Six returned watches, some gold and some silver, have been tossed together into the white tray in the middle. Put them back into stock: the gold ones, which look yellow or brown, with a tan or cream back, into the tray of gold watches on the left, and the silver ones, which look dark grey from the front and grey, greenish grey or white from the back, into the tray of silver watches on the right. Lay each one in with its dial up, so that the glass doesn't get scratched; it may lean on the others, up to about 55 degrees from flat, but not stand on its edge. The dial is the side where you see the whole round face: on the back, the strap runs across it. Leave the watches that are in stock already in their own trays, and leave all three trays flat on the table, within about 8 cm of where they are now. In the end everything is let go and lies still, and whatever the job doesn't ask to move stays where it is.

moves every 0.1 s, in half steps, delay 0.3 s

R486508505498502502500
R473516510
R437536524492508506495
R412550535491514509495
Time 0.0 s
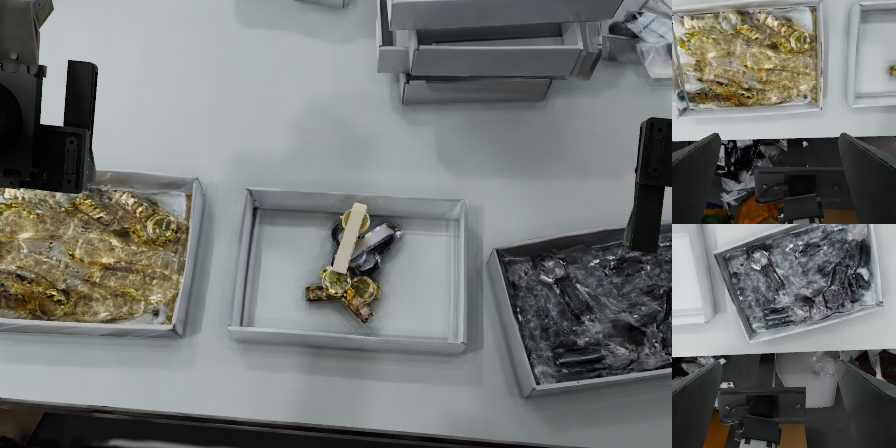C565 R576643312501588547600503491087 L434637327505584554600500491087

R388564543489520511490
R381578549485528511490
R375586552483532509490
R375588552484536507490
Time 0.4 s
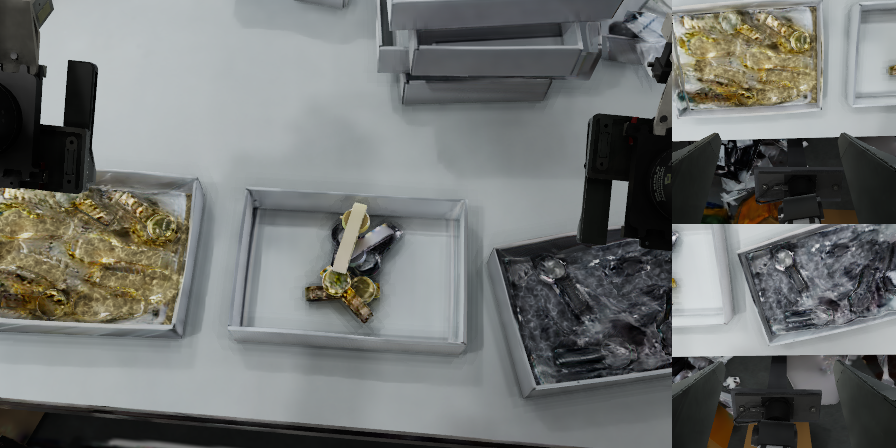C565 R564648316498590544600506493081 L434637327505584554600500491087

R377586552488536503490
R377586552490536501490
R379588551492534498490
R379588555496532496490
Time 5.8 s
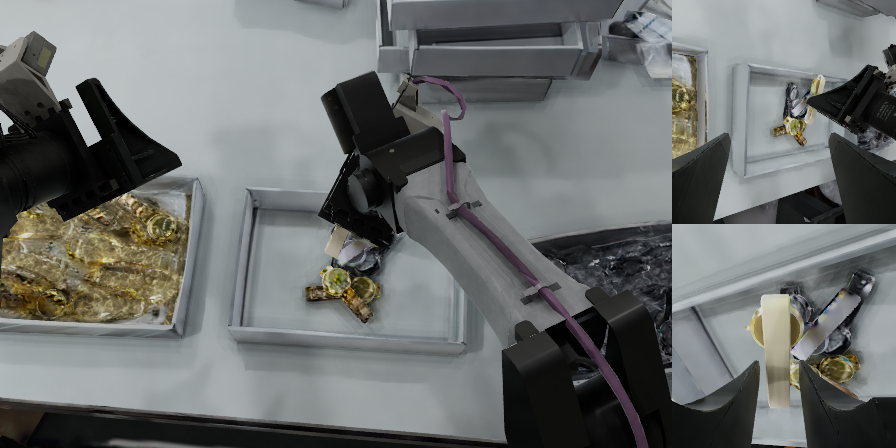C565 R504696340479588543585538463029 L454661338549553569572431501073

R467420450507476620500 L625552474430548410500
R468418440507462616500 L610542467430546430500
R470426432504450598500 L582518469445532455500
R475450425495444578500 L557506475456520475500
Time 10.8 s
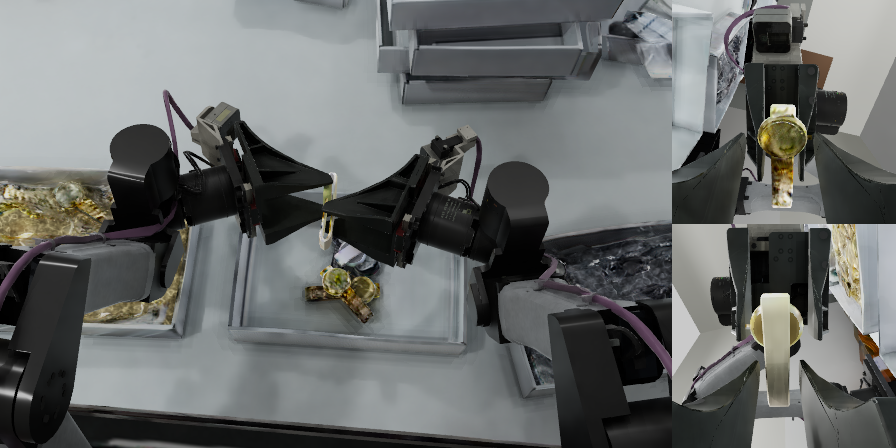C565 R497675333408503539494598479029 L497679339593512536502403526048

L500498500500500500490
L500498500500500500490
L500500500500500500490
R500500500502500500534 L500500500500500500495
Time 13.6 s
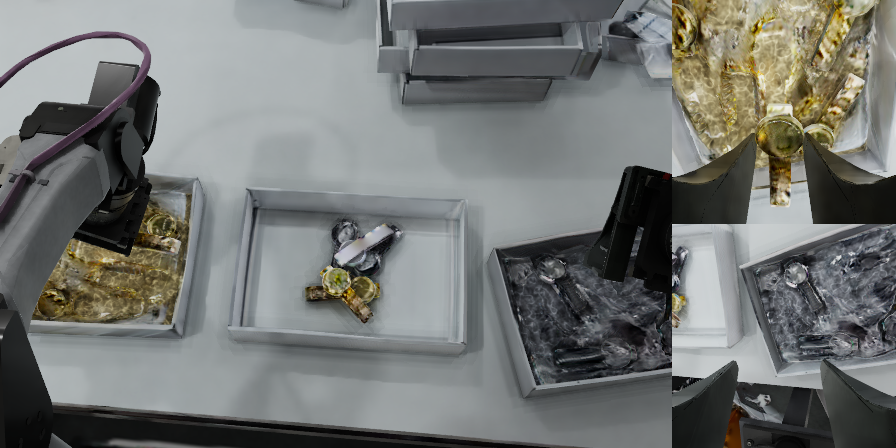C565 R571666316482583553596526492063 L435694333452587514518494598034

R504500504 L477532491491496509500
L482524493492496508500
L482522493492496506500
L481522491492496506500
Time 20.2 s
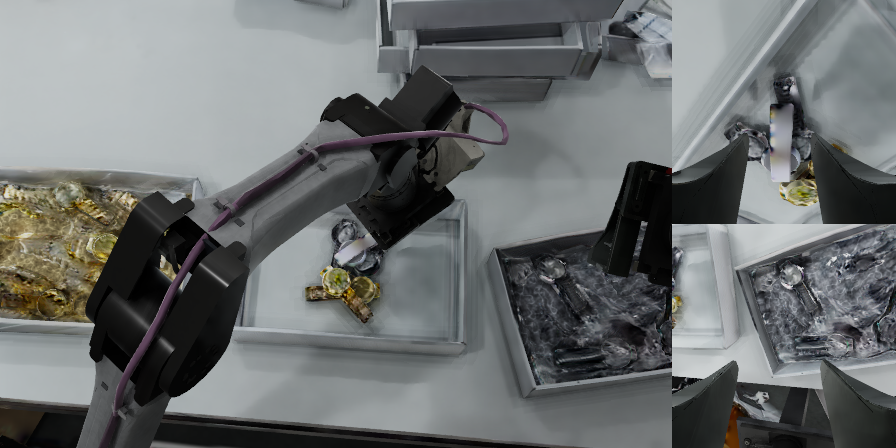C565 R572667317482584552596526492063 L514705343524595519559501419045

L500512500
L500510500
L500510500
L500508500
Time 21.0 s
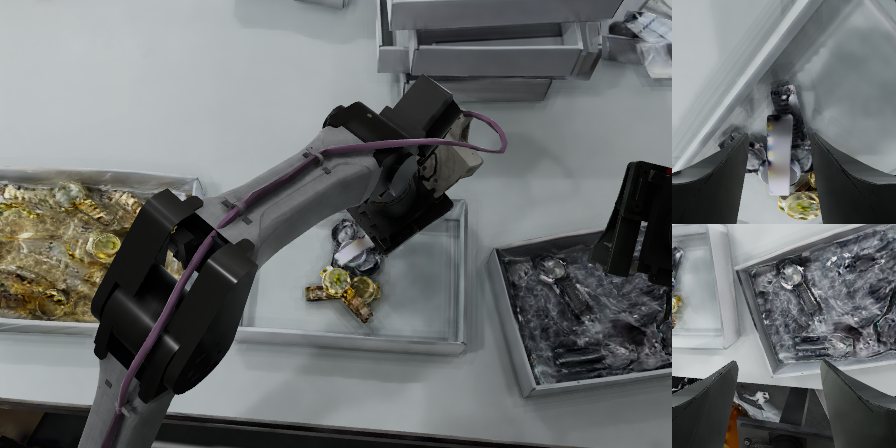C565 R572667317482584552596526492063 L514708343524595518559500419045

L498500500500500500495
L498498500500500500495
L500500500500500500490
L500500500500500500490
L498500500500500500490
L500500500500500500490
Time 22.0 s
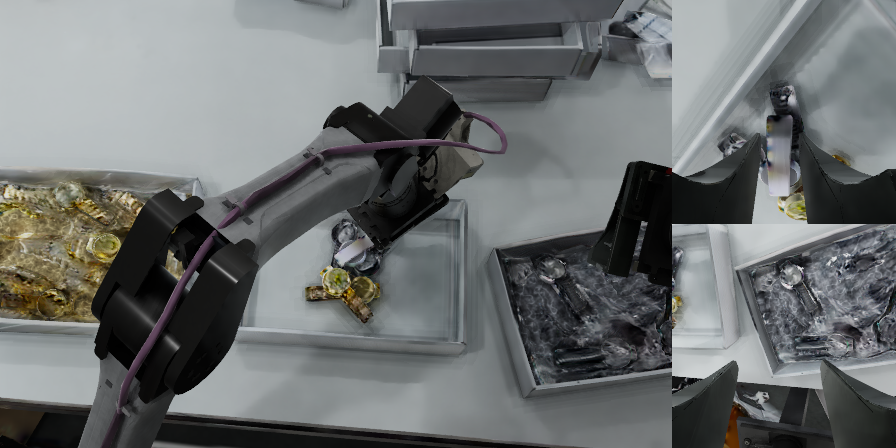C565 R572667317482584552596526492063 L514708343524595518559500419028

R439512516521514543506 L515440515499486486495
R407518516526520565500 L521422523502472472505
R373520518524518591500 L515414515495450450500
R351518519519514611500 L509400515492432430500
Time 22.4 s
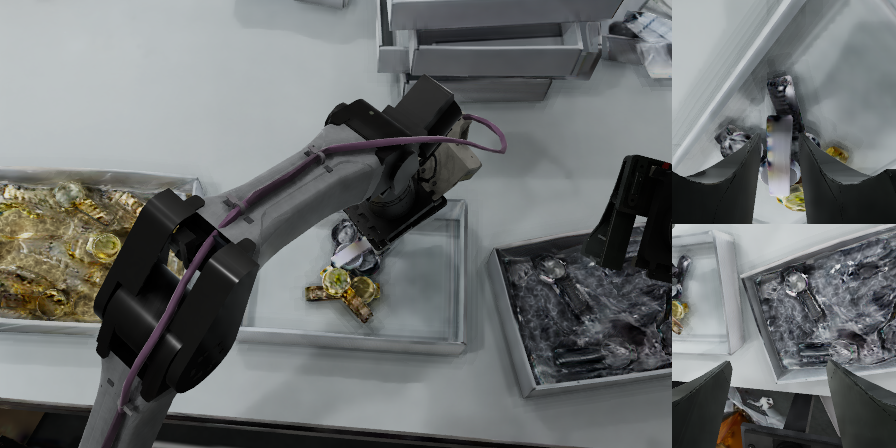C565 R571667319480580556595530491072 L513707342522596516559500419027

R333522516504500624500 L492388506481420417500
R322522507488484631500 L488392495472418410500
R322522501468468628500 L485404483462424404500
R325530495450454625500 L480412475454430403500
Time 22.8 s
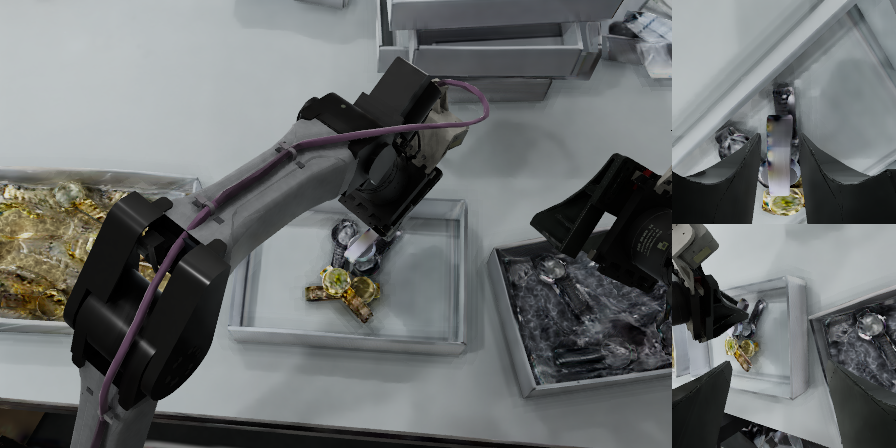C565 R556670328460554574577564495072 L514702344538590522574485434027

R335534486436446608500 L472412472446440397500
R346532479427444591500 L466410470441450393500
R376524473432454564500 L456410467435464392500
R404518474439466544500 L450414461429476390500
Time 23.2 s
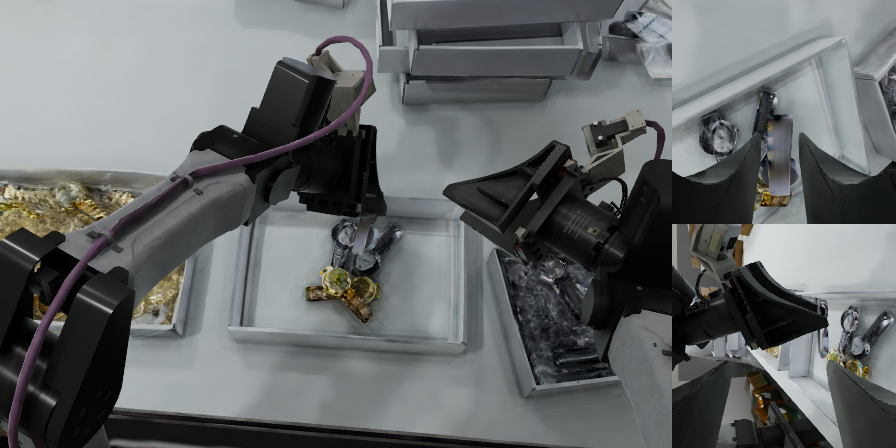C565 R529672336426517565530595510072 L509693345565567536576443469027

R441504484459482525500 L449422457430490400500
R463498492475492514500 L449432453431504412500
R482496497486498507500 L464452460440512438500
R488496499494500502500 L474476468445514457500
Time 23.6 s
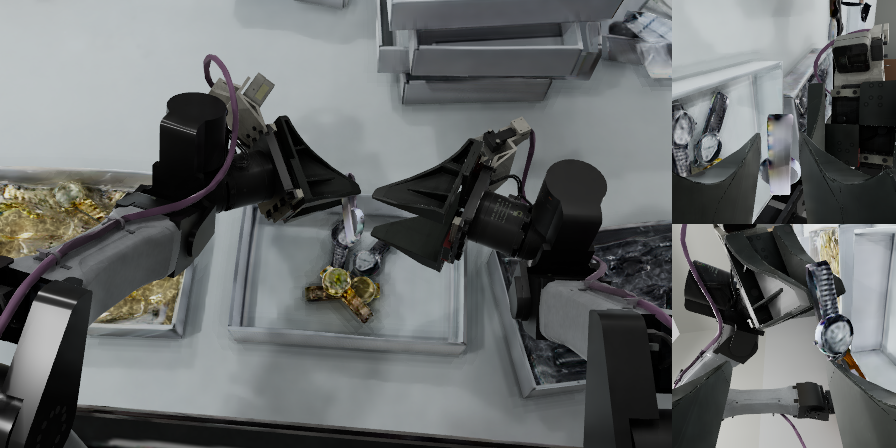C565 R509676334409503542498599488072 L501686345584532545537407497028

R490498499 L487484477462512476500
R490498499 L491484485475508485500
R490498499 L492488492486504493500
R490498499 L490490497492502494500
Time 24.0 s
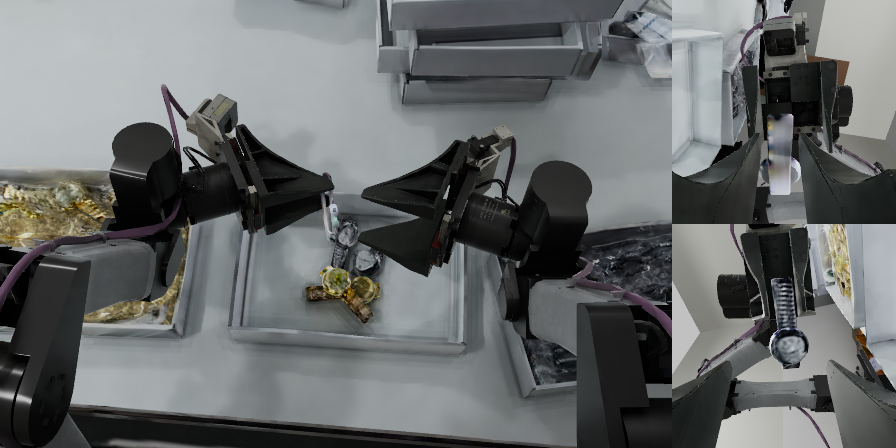C565 R507676333408502540494598481072 L497680340591513539506402517028

R494498500 L490490499496502496500
L490490499
L494492498
L496494498
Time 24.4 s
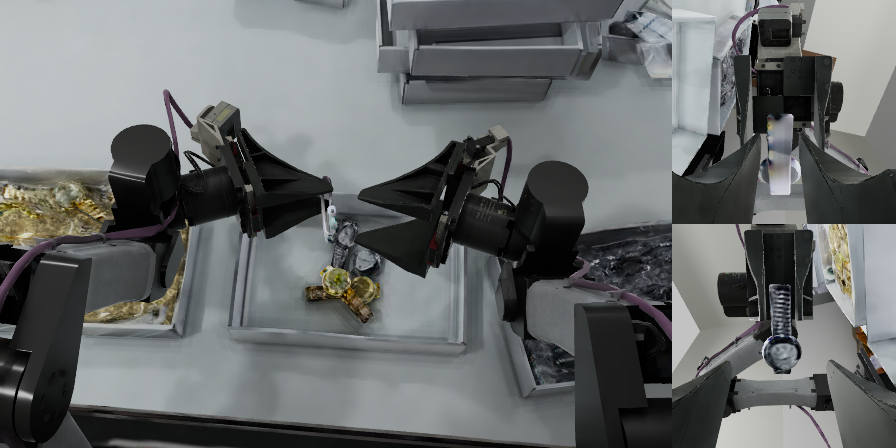C565 R506676333408502539494598480072 L497679339592512536503403524028

L498494500
L498494500
L500496500
L500496500
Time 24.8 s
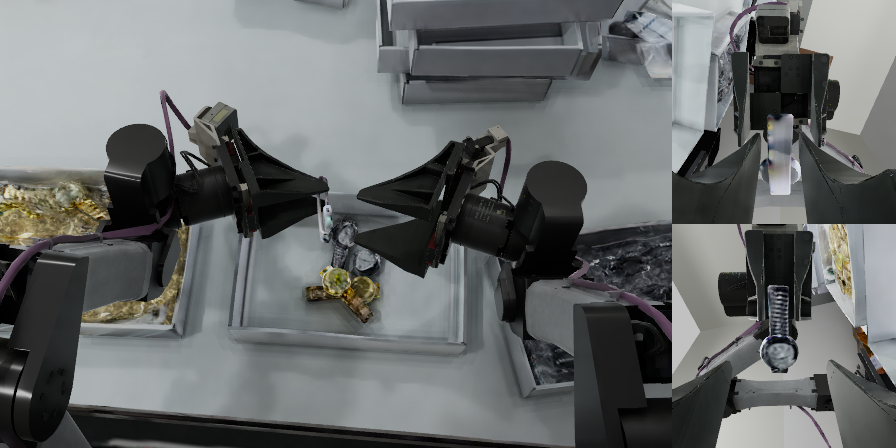C565 R506676333408503539494598480072 L496679339593512535502403526028

L500496502
L500496502
L500496502
L500496502
L500496502
L500496502
L500496500
R492498500 L500496502
R486498501 L500496502
R474498504
R466498506
R462498508
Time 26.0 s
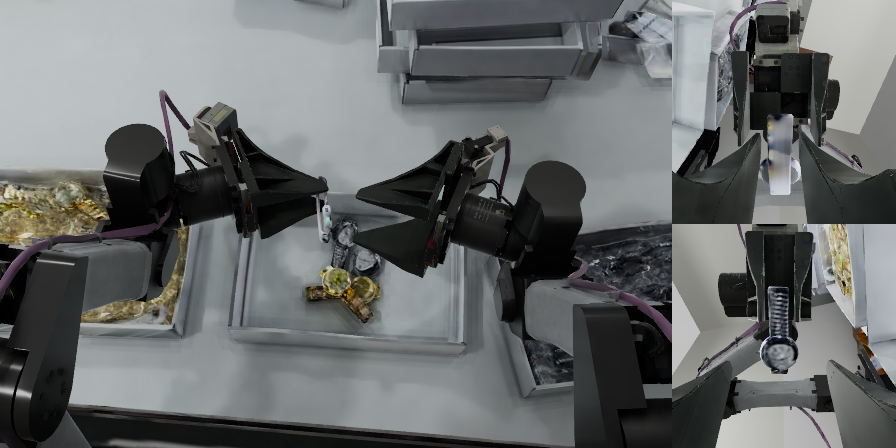C565 R505676333408503539494598480072 L496679339593512535502404526028

R466500508
R477502509
R487504509
R495506510
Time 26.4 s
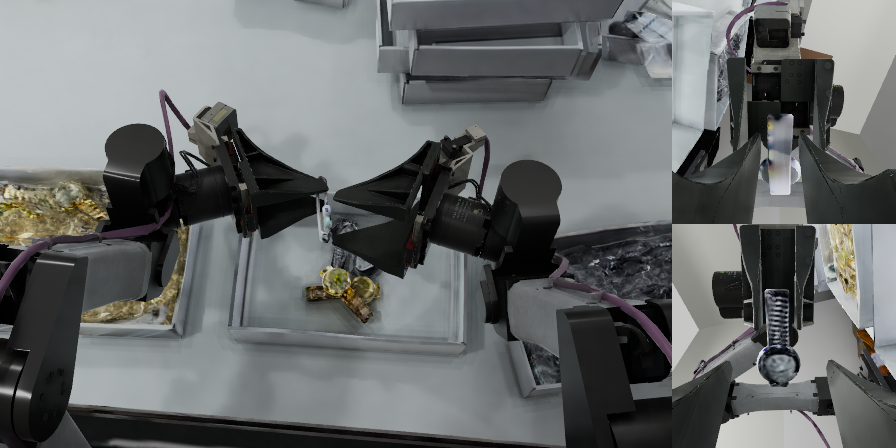C565 R499675332407503538495598480072 L496679339593512535502403526028

R499506510
R500506508
R500506506
R500506506
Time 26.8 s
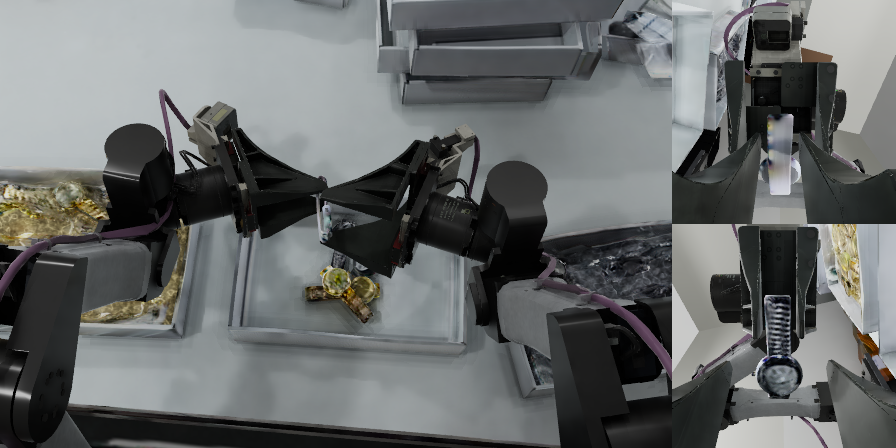C565 R496675333408503539495598480072 L496679339593511535502403526028

R500508504
R500510504
R500510502
R500506502
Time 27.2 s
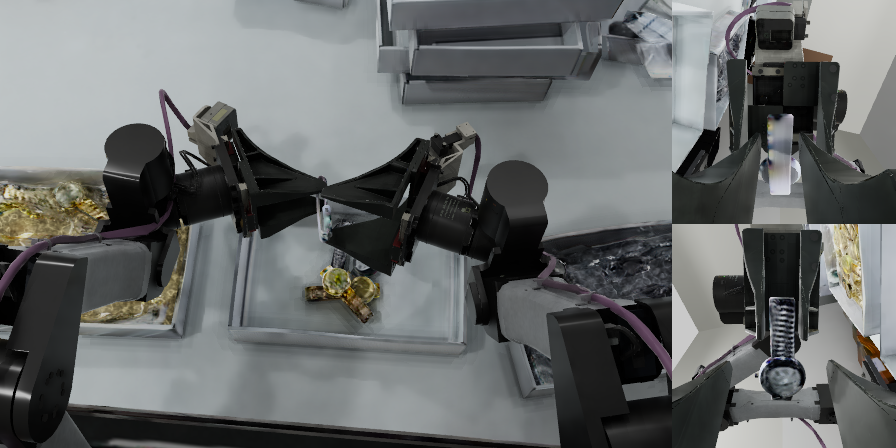C565 R496675333408502539494598481072 L496679339593511535502403526028

hold
hold
hold
hold
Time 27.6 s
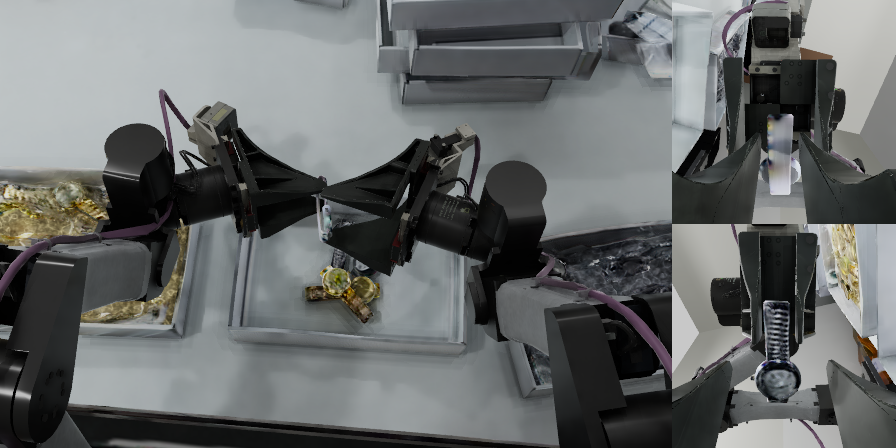C565 R496676333408503540494598480072 L496679339593511535502403526028

R500502500500500500495
R500502500500500500495
R500500500500500500490
R500500500500500500490
R500500500500500500490
R500500500500500500490
R500500500500500500490
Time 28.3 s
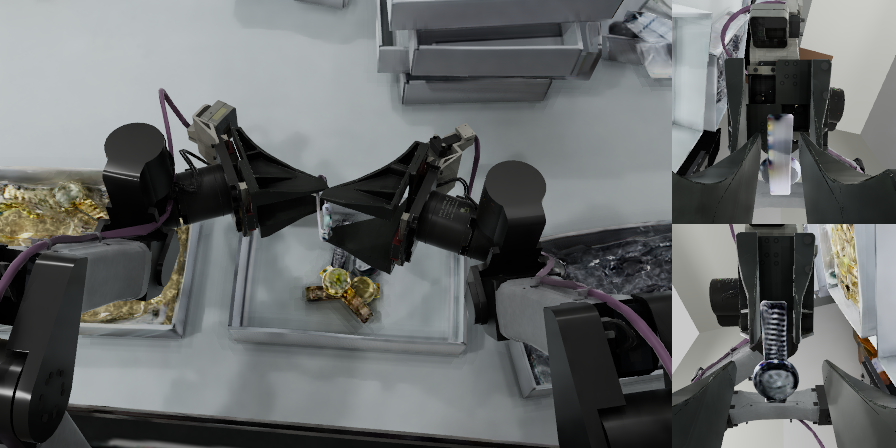C565 R496676334408503540494598480063 L496678339593511535502403525028

R500500500500500500490
R500500500500500500490
R500500500500500500490
R500500500500500500490
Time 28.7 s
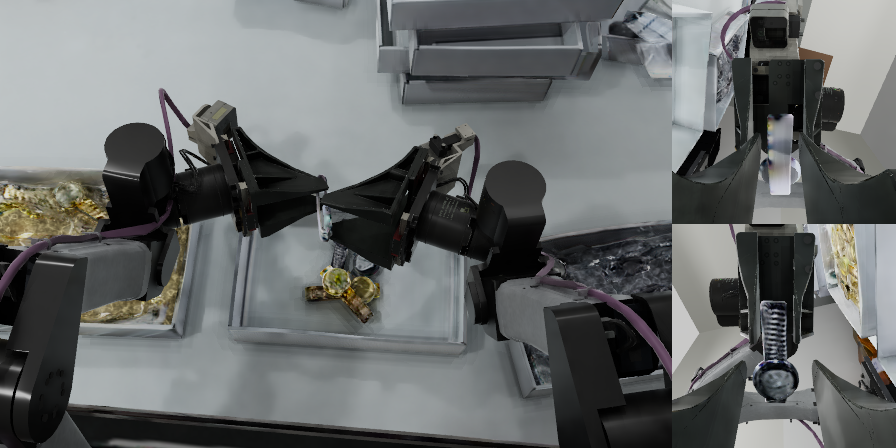C565 R496676334408503540494598480048 L496678339593511535502403525028

R500500500500500500490
R500502498500500500490
R500502498500500500490
R500502498500500500495 L500500498498500500534
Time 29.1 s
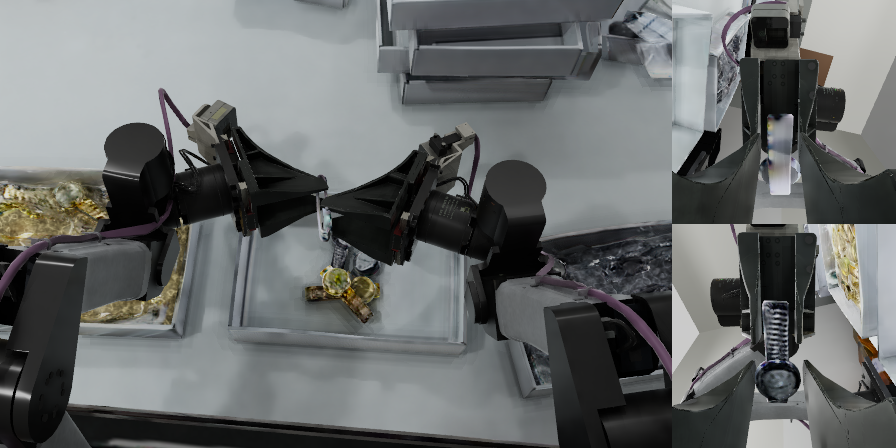C565 R496676334408502540494598480035 L496679339593511536502403525028

R500502498500500500495 L500500498498500500534
R502502498500500500495 L494500498498498500521
R504502498500502500505 L488504499498496500500
R524502499498510498500 L478506495492488502500
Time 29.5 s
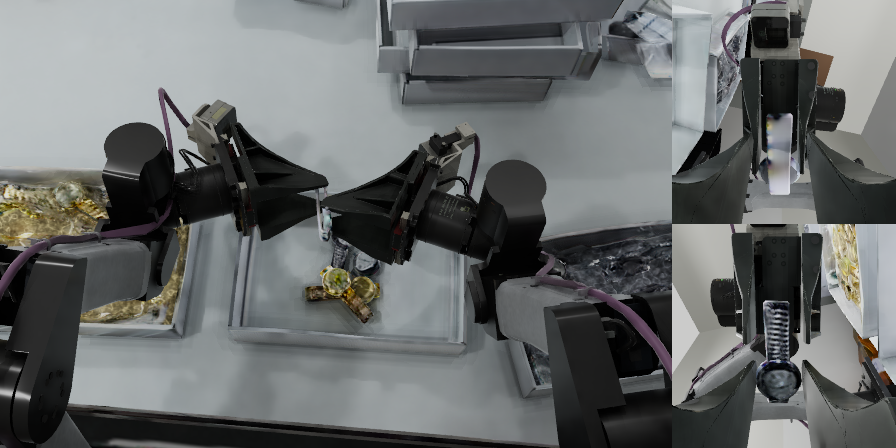C565 R496676334408502540494598480034 L496678339593511536502403525050

R544504499496518494500 L467512490484480507500
R586506497489540485500 L475524477467470520500
R622496499490558475500 L486538469452462531500
R652490499493572456500 L506544464449462553495
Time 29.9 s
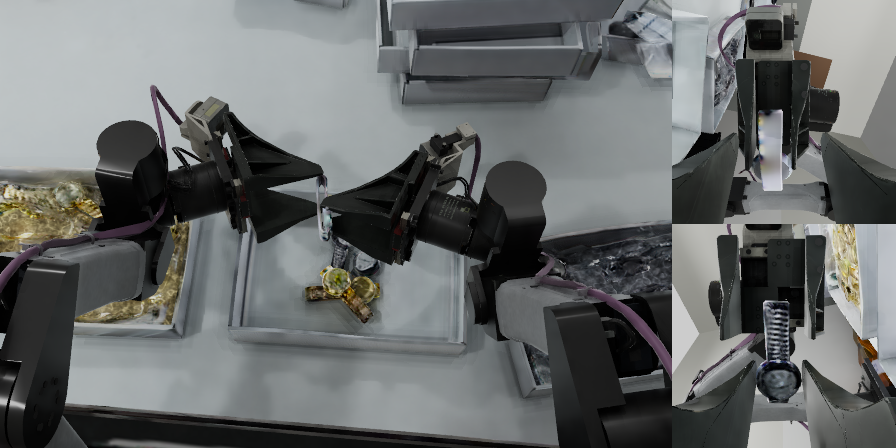C565 R497677334409503541494598479034 L494677339592512538502403526061

R666494502492578442500 L524548464446464569495
R674506501488574427500 L529542476459472585490
R681514505479570415500 L524530495472478596490
R685510513472558408500 L516536497480486605491
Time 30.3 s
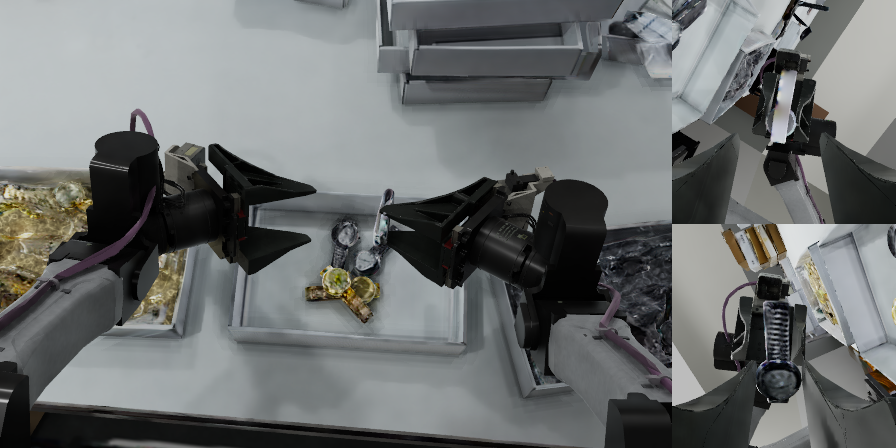C565 R517679332427526563499592461034 L492680330579545542513421560058

R691500516470550402500 L512548501485494611500
R693506510460538400500 L506564502491502615500
R695522504444532401500 L504568504499510616500
R694540496434524408500 L500574508508518600500
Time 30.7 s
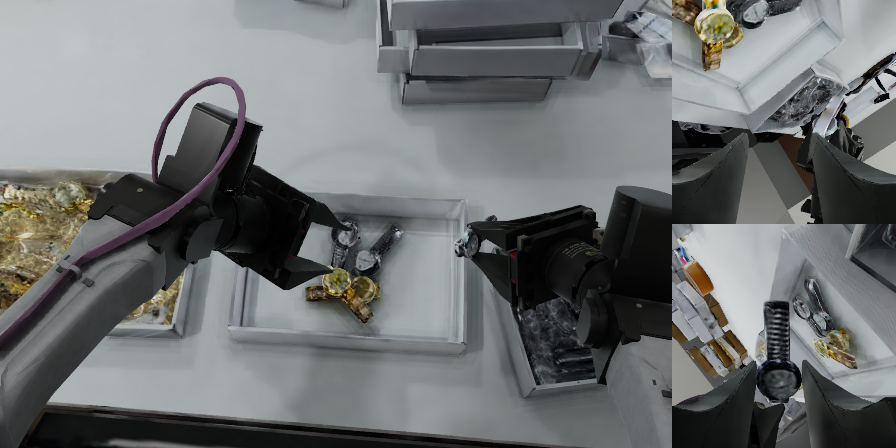C565 R543684329468564570514576437034 L499680322545585527543453577046

R692544490433520414500 L501580510513522583500
R675556485444516431500 L491582509512518557500
R657566482455514445500 L491580509508514538500
R619572479470512464500 L486562507505510524500
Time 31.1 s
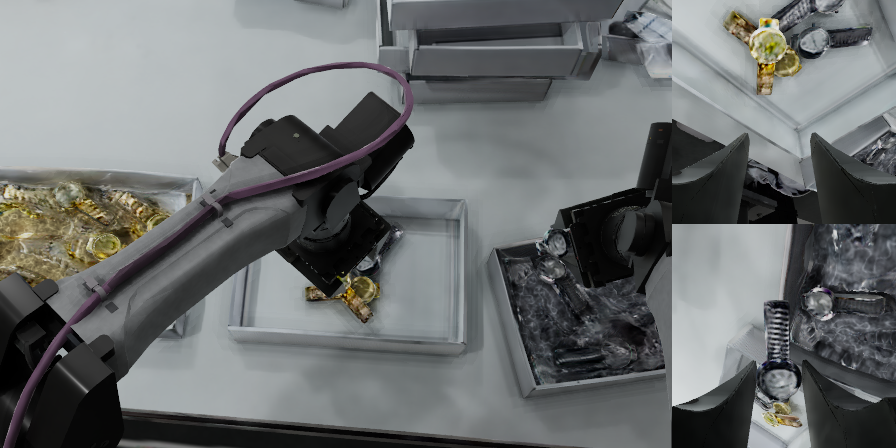C565 R569690329511589545531540414034 L503687319496598520568488573045

R585568485485510477500 L484558497499508520500
R549550485491506487500 L481554485495506520500
R524546474490504493500 L483550483493506518500
R513534475490502497500 L483548483493504516500
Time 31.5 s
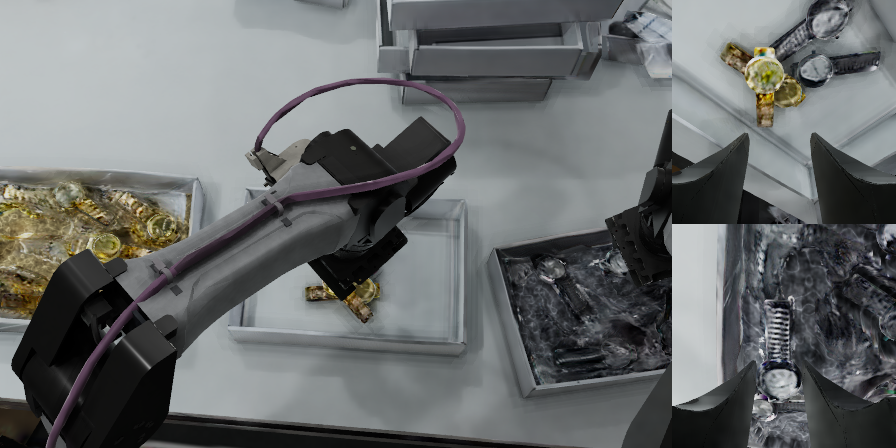C565 R591702329535591523530513406034 L504693321484595527573493568045

R511522477492502498500 L483546483493504516500
R511514481494502498500 L483546483493504516500
R511510481494502498500 L485544483493504516500
R509512479494502498500 L489536487495504512500
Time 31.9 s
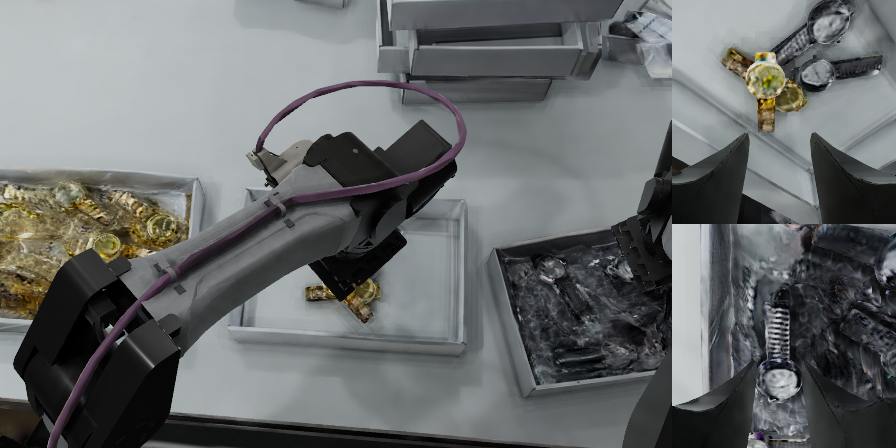C565 R594707329539590522530510405034 L503694322483595527573494568045

R509512479494502498500 L494520492496502506500
R509512479494502498500 L496508498
R509506483
R505506486
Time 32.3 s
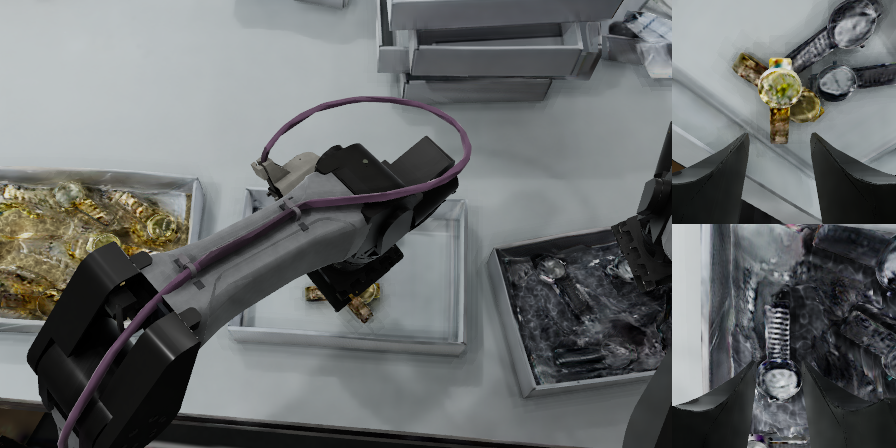C565 R594708329539590522530510405034 L502699320478594525574500567045

R503504490
R500502496
R500500496
R500500496
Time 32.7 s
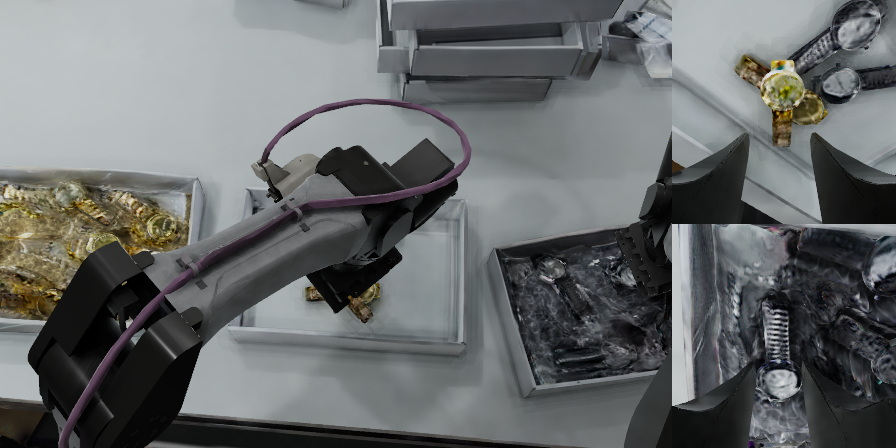C565 R595709327539590520529508405034 L502699320477594525575501567045

R500500496
R500500496
R500500496
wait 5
R500500498500500500514 L502506500502502498500
R500500500500500500511 L502512500504502494500
R500494504502500500507 L498522498506502492500
R501486514 L498524498507500490500
R503474518 L500514498508500492500
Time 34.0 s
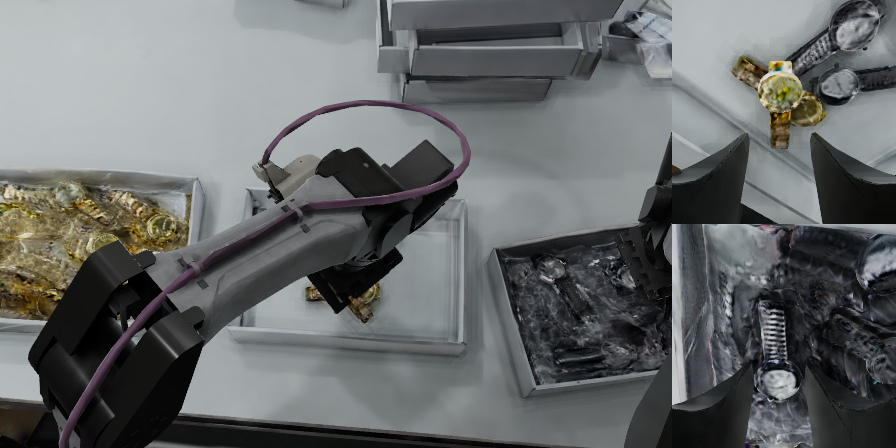C565 R596710325540590518529507404041 L502700320478594526575500566045

R505460522 L504502500506500492500
R508430530506498500500 L506490502506500492500
R512408537510498497500 L504492500504500494500
R512404537512498497500 L502492500
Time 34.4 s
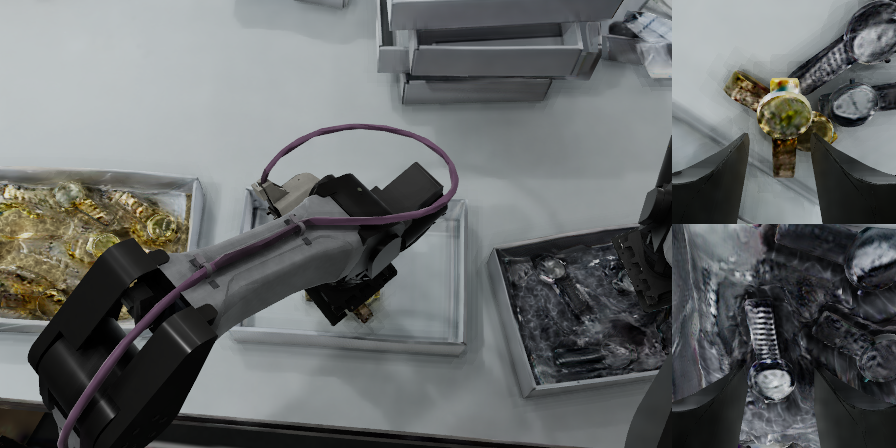C565 R595710324539591516528504404045 L501708319480594527575497566045

R510406531514500497500 L502492500
R508424528514500497500 L502492500
R506440526516500495500 L502492498
R503456524514500497500 L502492498
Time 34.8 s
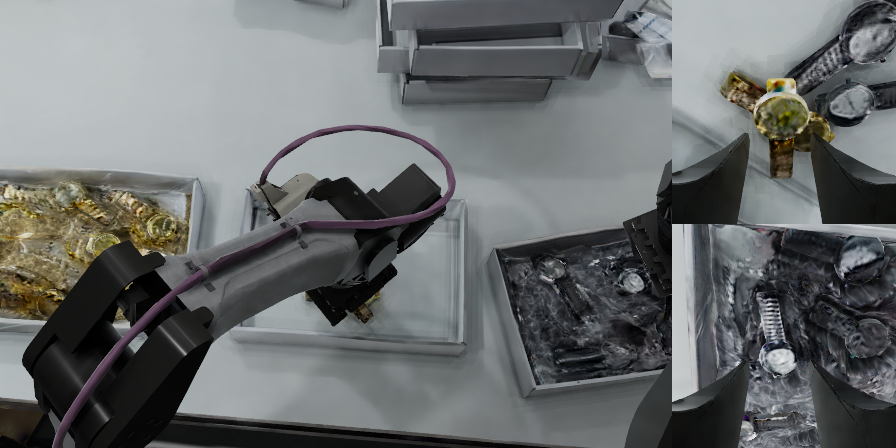C565 R596700325538591513529502404045 L502708320481594529575495566045

R503464520512500497500 L502492498
R503466522512500497500 L502490500
R503466522512500497500 L502490500
R503466524512500497500 L504492498
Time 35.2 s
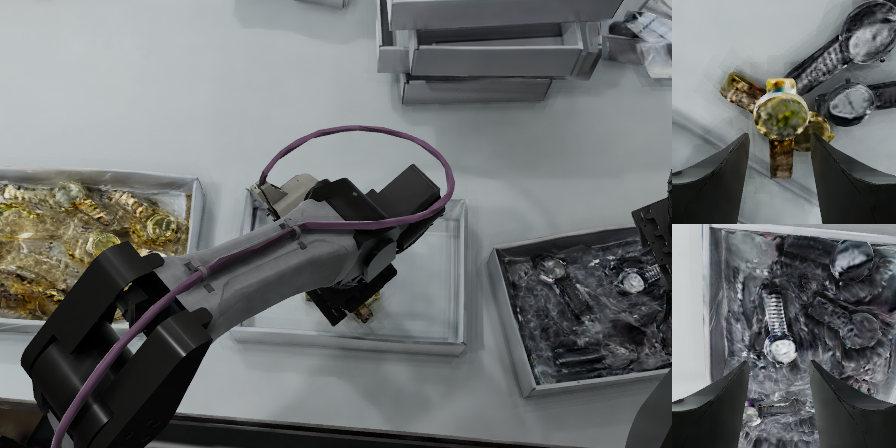C565 R596696325539591514529503404045 L502709320482594529575494566045

R503466522512500497500 L504492498
R503472518510500497500 L502492500
R499482510508498500500 L502492502
R498492506 L502492502
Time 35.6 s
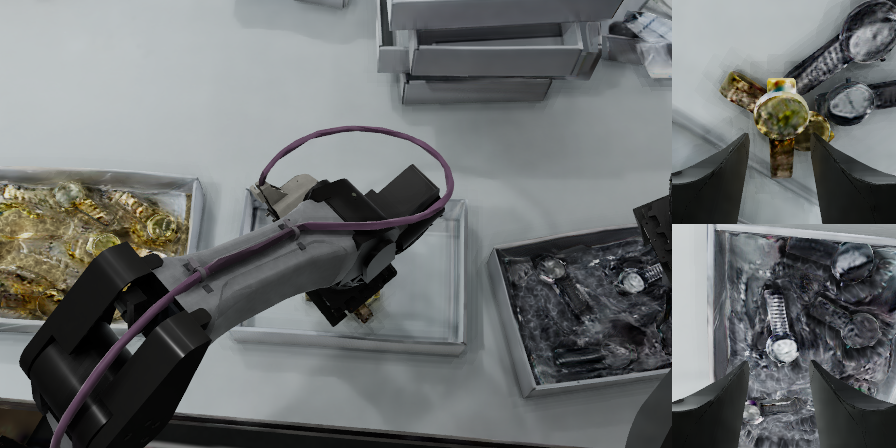C565 R597694326539591516529504404045 L502708319482594529575494566045

R496498504 L500496502
R496502504 L500496502
R496502504
R498502502
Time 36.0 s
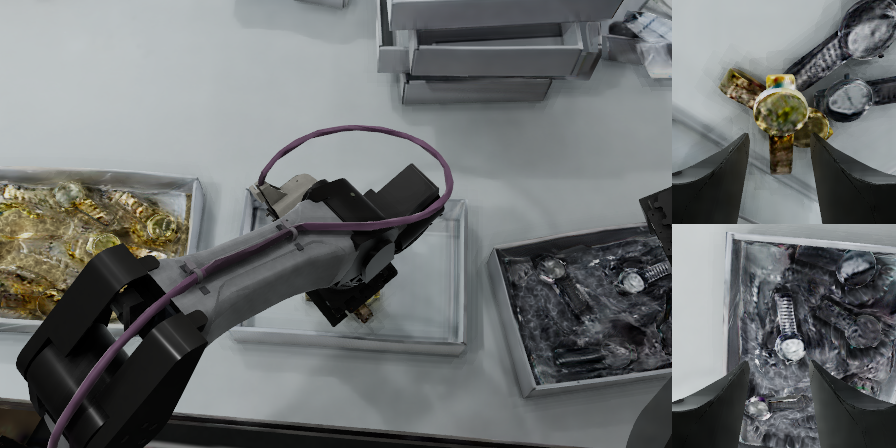C565 R597691327540590519529507405045 L502708319483594529575493566045

hold
hold
hold
hold
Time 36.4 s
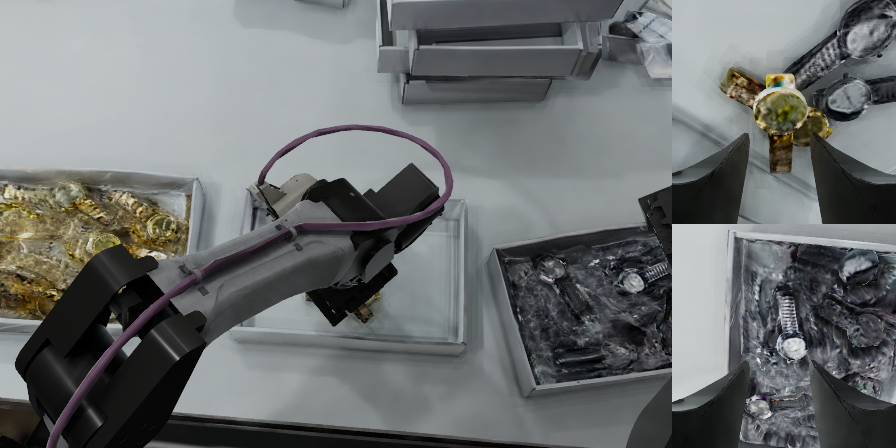C565 R597691328540590519529508405045 L502708319483594529575493566045

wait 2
L502498504502500500495
L502498502502500500495
L500498502502500500490
L500500502500500500490
L498500502500500500490
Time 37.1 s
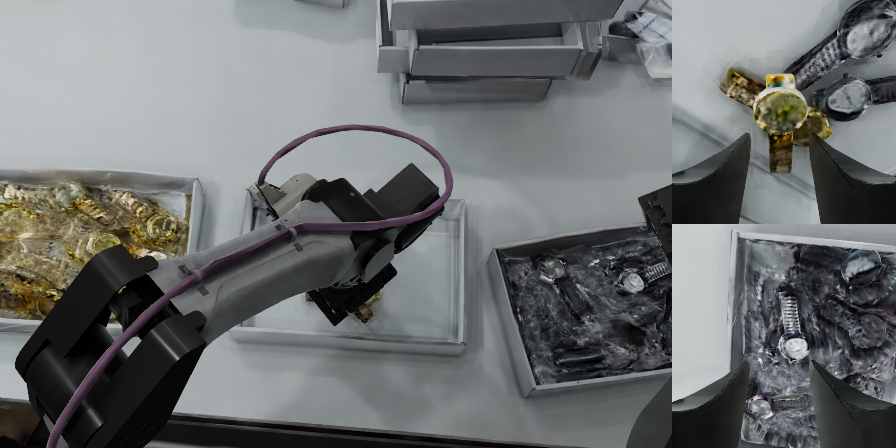C565 R597691328539590520529508405045 L502708319483594529575493566042

L500500502500500500490
R484500501498498500500 L500498502500500500490
R466498504498494502500 L502494502500500500495
R426496508496486504500 L504478506500500500495
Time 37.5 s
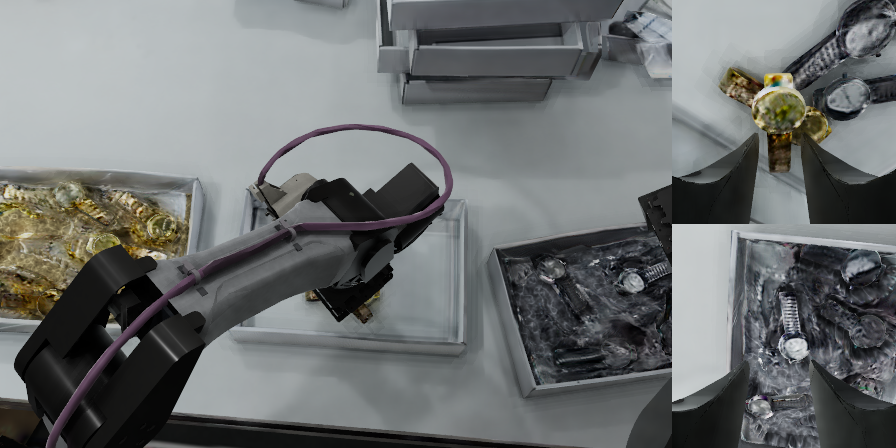C565 R597691328539590520529508405045 L502707319483594529575493566030

R389494513494478506500 L509460509502500500495
R357496517494472506500 L499432514502494498505
R343498520494472508500 L487412517502488496500
R337500520492472508500 L449404515502474494500
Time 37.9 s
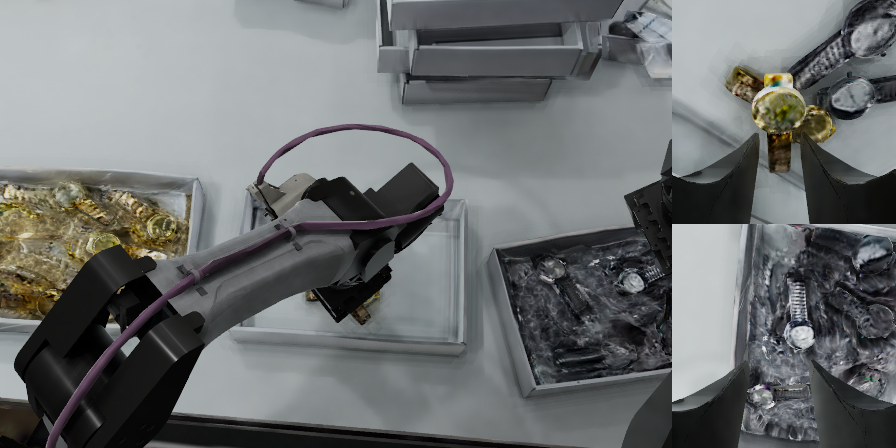C565 R590691329538590521535507407045 L501706319482594528575495566030

R337502526494474508500 L417406519502462492500
R340506536494476508500 L381428513500454492500
R340520532490476507500 L366450510498452492500
R339536528488474507500 L350482497492452494500
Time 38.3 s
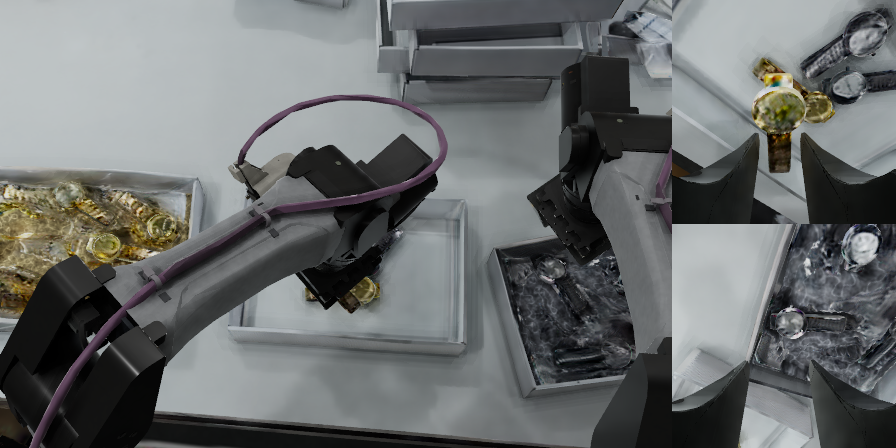C565 R564690332530592524554505416045 L495694319478594525570498571030

R341542528490474505500 L343508488486452497500
R367556522490478503500 L345530483484454495500
R391568517490480503500 L349540481486458495500
R435572512492490500500 L367562480486462495500
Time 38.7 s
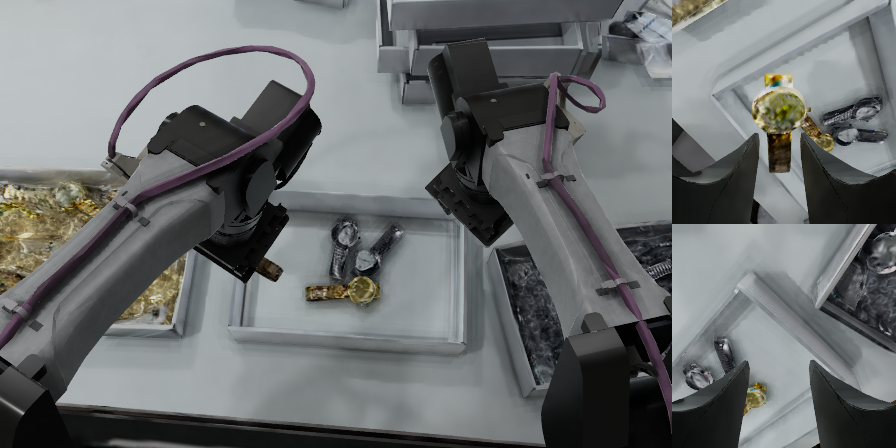C565 R537691337522594527569505428045 L472684321475595520547494588030

R461568512496496500500 L383578485490466493500
R480550507 L419590483490474493500
R492544496494500498500 L447592481490480495500
R495542488490502497500 L479576483490492495500
